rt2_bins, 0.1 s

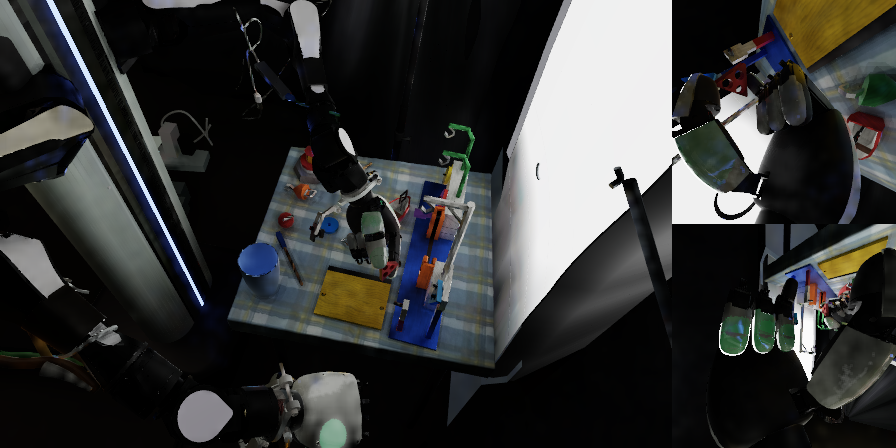R 431 -378 127, -19 73 -66, -98 -12 15, 66, tips 47 123 71, 58 36 85, 27 85 -4, 45 78 -12, 57 81 -32. L 503 -137 129, 68 -72 11, 39 24 -89, 35, tips 37 -104 74, 40 -46 80, 18 -76 6, 34 -76 -8, 48 -75 -21. Camera 505 -573 815, -13 59 -79, 98 21 0

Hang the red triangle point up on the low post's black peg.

0 128 128 128 128 128 128 65 128 128 128 128 128 128 128 128 128 128 128 128 128 128 128 128 125 127 124 136 138 201 128 128 128 128 128 128 128 128 128 128 128 128 128 128 128
